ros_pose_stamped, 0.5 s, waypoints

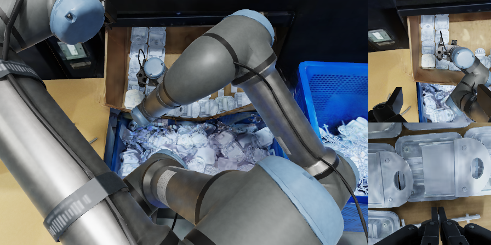R 655 176 -48, 48 0 -88, 87 -11 48, 3. L 374 281 485, 52 3 -86, 1 -100 -3, 88. Camera -146 22 856, 55 5 -83, 5 -100 -3
right_pose: {position: {x: 0.6550, y: 0.1762, z: -0.0484}, orientation: {x: 0.721, y: 0.647, z: 0.184, w: 0.168}}
right_gripper: {position: 0.0029}
left_pose: {position: {x: 0.3738, y: 0.2808, z: 0.4848}, orientation: {x: -0.963, y: 0.000, z: -0.268, w: 0.016}}
left_gripper: {position: 0.0876}

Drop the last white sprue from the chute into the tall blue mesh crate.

right_pose: {position: {x: 0.6623, y: 0.1768, z: -0.0211}, orientation: {x: 0.721, y: 0.646, z: 0.185, w: 0.168}}
right_gripper: {position: 0.0000}
left_pose: {position: {x: 0.3737, y: 0.2808, z: 0.4849}, orientation: {x: -0.963, y: 0.000, z: -0.268, w: 0.016}}
